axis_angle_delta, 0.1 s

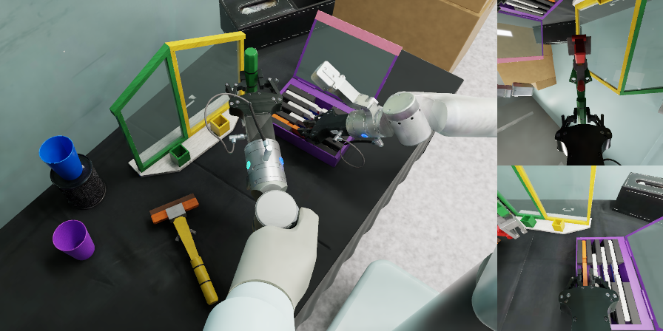R 474 -113 55, 74 5 -67, 6 -100 -1, 19. L 530 19 288, 72 -68 9, 69 73 0, 22. Camera 213 419 840, 33 -40 -86, -78 -63 0

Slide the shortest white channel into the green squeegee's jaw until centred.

right position: 0.0 -0.6 0.9; rotation: 0.32 -0.95 -0.03 0.2; gripper: 1.9
left position: 0.0 0.0 0.0; gripper: 0.0
